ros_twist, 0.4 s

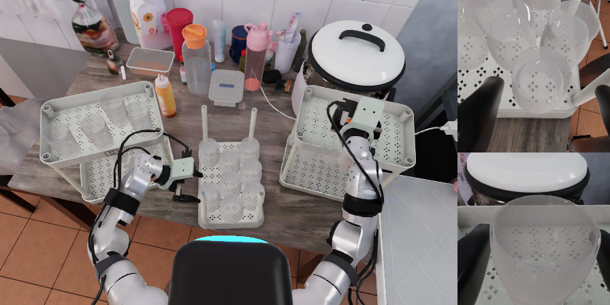R 453 -318 336, 91 -33 -25, -34 -94 1, 69. L 326 79 156, -1 -74 -67, -100 -1 2, 67. Camera -4 6 907, 51 -1 -86, 1 -100 2

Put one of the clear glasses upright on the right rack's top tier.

right_twist: {linear: {x: -0.001, y: -0.001, z: 0.002}, angular: {x: 0.01, y: -0.01, z: -0.03}}
right_gripper: {position: 0.055}
left_twist: {linear: {x: 0.000, y: 0.000, z: 0.000}, angular: {x: 0.00, y: 0.00, z: 0.00}}
left_gripper: {position: 0.066}
